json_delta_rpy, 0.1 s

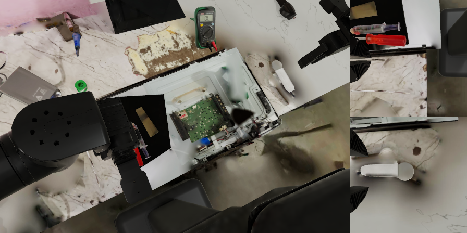R 331 -562 129, -1 0 -100, 2 -100 0, 47. L 296 118 105, 1 0 -100, 1 100 0, 4. Camera 206 134 713, 18 -30 -94, -40 -89 21

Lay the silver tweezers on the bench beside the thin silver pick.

{"right": {"grip": 0.52}, "left": {"position": {"x": -3.5, "y": 26.3, "z": -3.9}, "grip": 0.00}}
